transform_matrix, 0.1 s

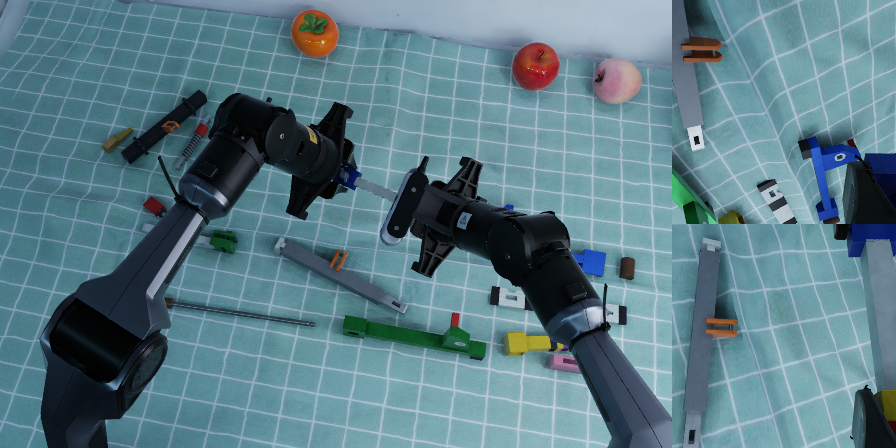R 397 -37 219, 48 45 -75, 87 -29 39, 18. L 432 63 210, 28 -37 -89, 88 -27 39, 24. Camera -5 3 1022, 41 6 -91, 15 -99 0
right matrix: 0.035 0.875 0.483 0.397 0.844 -0.285 0.455 -0.037 0.536 0.392 -0.748 0.219; gripper: 0.018
left matrix: 0.387 0.880 0.276 0.432 0.888 -0.275 -0.368 0.063 -0.248 0.388 -0.888 0.210; gripper: 0.024

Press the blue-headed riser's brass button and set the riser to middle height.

right matrix: 0.034 0.874 0.485 0.397 0.843 -0.286 0.456 -0.035 0.537 0.393 -0.746 0.220; gripper: 0.000
left matrix: 0.385 0.880 0.279 0.427 0.884 -0.264 -0.387 0.049 -0.267 0.395 -0.879 0.214; gripper: 0.000
